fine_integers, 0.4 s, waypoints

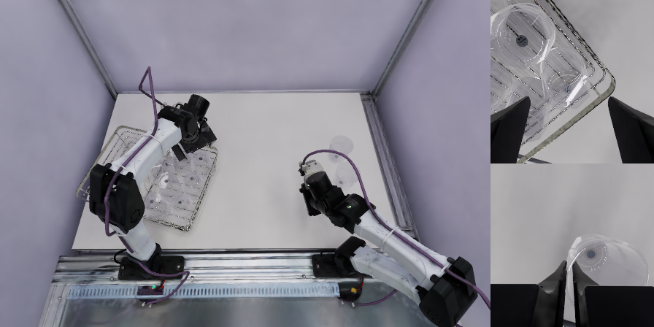R 186 -200 94, 61 18 -77, 33 -94 4, 7. L 352 168 161, 42 13 -90, 52 -85 12, 84. Camera -177 5 960, 51 0 -86, -1 -100 -1
18631,-19957,9359,-28395,-5055,-10270,707,35197,16819,16144,-29258,-8691,-7085,8450

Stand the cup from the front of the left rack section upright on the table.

18625,-19946,9359,-28392,-5063,-10269,0,35026,16880,15798,-29220,-8878,-7005,8372
